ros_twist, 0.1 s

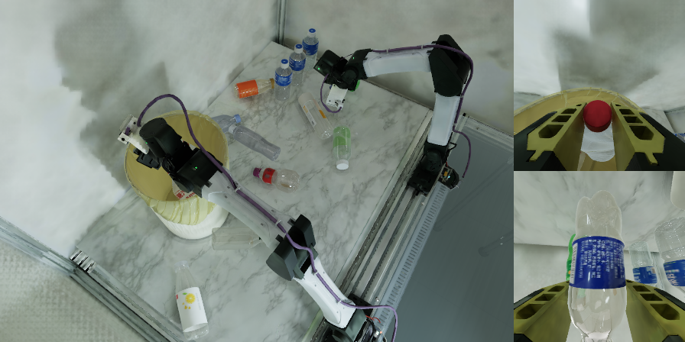R 399 -407 122, 26 -70 -67, 95 31 4, 53. L 645 249 328, 89 -22 -40, -5 -92 40, 29. Camera 128 518 1029, 29 -42 -86, -83 -56 -1

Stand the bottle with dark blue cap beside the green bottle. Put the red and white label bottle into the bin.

right_twist: {linear: {x: -0.004, y: -0.001, z: 0.002}, angular: {x: 0.01, y: 0.00, z: -0.03}}
right_gripper: {position: 0.047}
left_twist: {linear: {x: 0.009, y: -0.092, z: -0.187}, angular: {x: 0.31, y: 0.38, z: -0.19}}
left_gripper: {position: 0.022}
